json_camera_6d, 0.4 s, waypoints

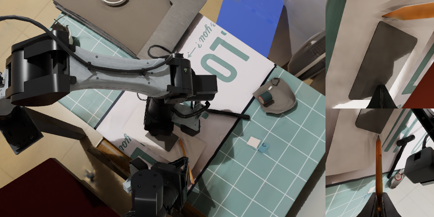R 47 125 735, 45 -49 75, -9 -86 -51, 7. L -21 58 807, -18 60 78, -7 78 -62, 0. Camera 822, 0 -16 -99
{"right": {"position": [0.047, 0.125, 0.735], "rotation": [-0.886, -0.165, 0.433, -0.087, -0.858, -0.506], "gripper": 0.007}, "left": {"position": [-0.021, 0.058, 0.807], "rotation": [0.981, 0.167, 0.096, -0.074, 0.784, -0.616], "gripper": 0.000}}

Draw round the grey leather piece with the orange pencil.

{"right": {"position": [0.044, 0.136, 0.738], "rotation": [-0.901, -0.135, 0.413, -0.096, -0.864, -0.494], "gripper": 0.000}, "left": {"position": [-0.022, 0.056, 0.819], "rotation": [0.981, 0.164, 0.106, -0.070, 0.802, -0.593], "gripper": 0.000}}
